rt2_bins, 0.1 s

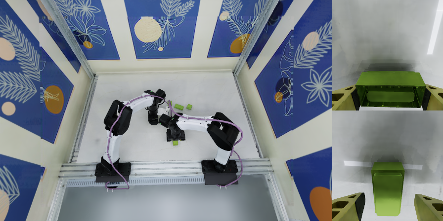R 168 -61 27, -2 -2 -100, 5 -100 2, 54. L 321 75 28, -2 2 -100, -100 1 2, 63. Camera -167 -5 965, 51 0 -86, -2 -100 -1

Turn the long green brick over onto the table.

0 128 128 128 128 128 128 108 128 128 128 128 128 128 195
